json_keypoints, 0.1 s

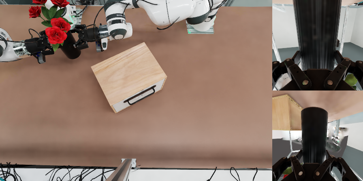R 343 -379 284, -28 96 3, -96 -28 -1, 89. L 335 -341 276, 19 -98 1, 98 19 1, 89. Camera 894 47 1022, -33 -1 -94, -1 100 -1
{"right": {"points": [376.4, -493.9, 280.3, 395.5, -363.7, 285.0, 291.2, -393.6, 283.7]}, "left": {"points": [311.3, -223.6, 275.2, 387.9, -330.8, 276.5, 281.4, -351.9, 275.3]}}

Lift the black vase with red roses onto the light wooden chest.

{"right": {"points": [380.2, -459.8, 333.7, 397.0, -329.2, 336.8, 293.2, -361.0, 335.8]}, "left": {"points": [315.8, -210.3, 329.6, 394.0, -316.1, 332.7, 288.3, -338.9, 334.1]}}
